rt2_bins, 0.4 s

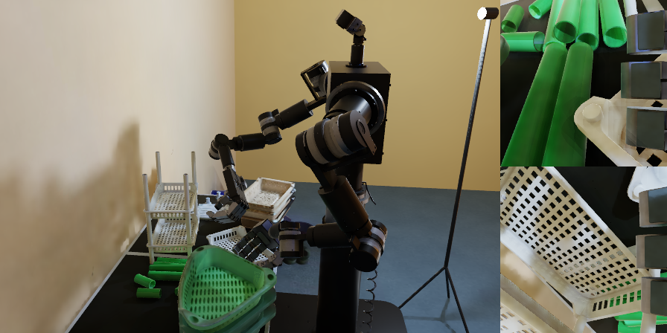R 435 -105 131, 85 2 -53, 10 -99 12, 51, tips -112 -61 134, -114 -119 135, -90 -138 136, -67 -157 128. L 266 113 28, 55 64 -53, 75 -66 -3, 36, tips -111 66 130, -104 107 130, -80 126 132, -57 145 124. Camera 72 1489 920, 13 -93 -34, -99 -14 0

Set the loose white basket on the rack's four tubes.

0 118 150 111 130 128 131 144 128 128 128 128 128 128 128 128 128 128 128 128 104 131 128 127 127 148 177 128 128 128 128 128 128 128 128 128 128 128 128
